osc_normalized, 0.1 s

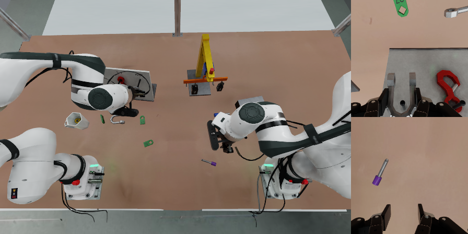R 114 -202 142, -2 1 -100, 99 12 -2, 48. L 369 230 199, 54 -6 -84, 12 99 0, 47. Camera -53 19 935, 36 1 -93, -1 -100 -1

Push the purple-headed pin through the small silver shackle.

[-0.069, 0.028, -0.036, 0.004, 0.005, -0.088, -0.09, 0.000, 0.000, 0.000, 0.000, 0.000, 0.000, 0.83]
